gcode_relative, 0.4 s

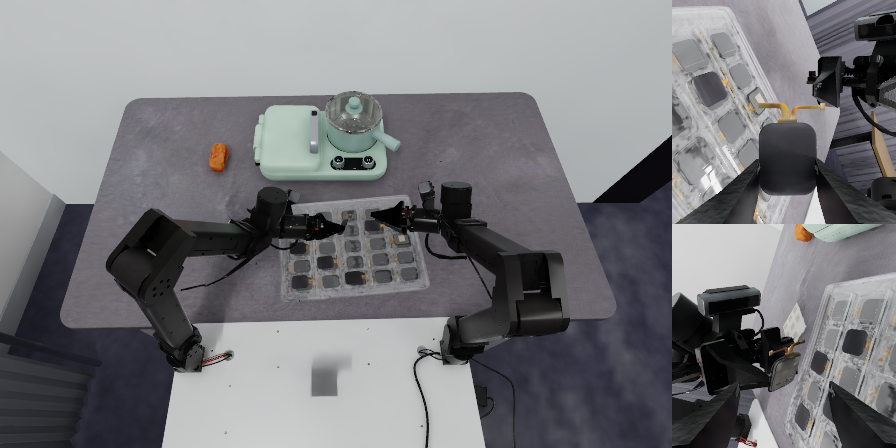R 286 -134 152, 24 94 -24, 31 -31 -90, 55. L 273 -38 121, 12 -94 -32, -39 -35 85, 34. Camera -145 -11 916, 48 -3 -88, -3 -100 2

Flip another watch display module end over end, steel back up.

T1 G91 G1 X3.5 Y45.6 Z7.5 A9.3 B8.2 C-5.4 S55.3
T2 G91 G1 X7.7 Y21.7 Z19.0 A-9.5 B10.0 C8.2 S27.5
